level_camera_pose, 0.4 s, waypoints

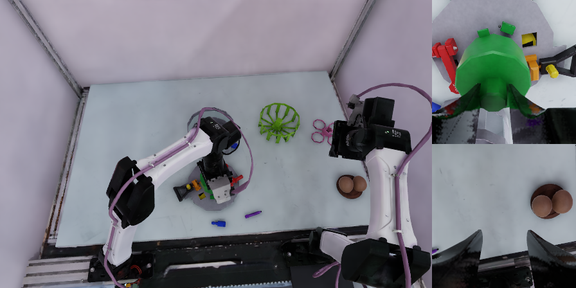R 363 707 368, 8 86 50, 99 0 -16, 47. L -20 821 340, 7 97 -24, -94 -1 -33, 28. Camera 923, -1 87 49, 100 1 0
R591677342508586550599500484047 L495705335507597476406499467028

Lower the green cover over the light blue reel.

R591677342508586550599500484048 L495707335508597476406499467016
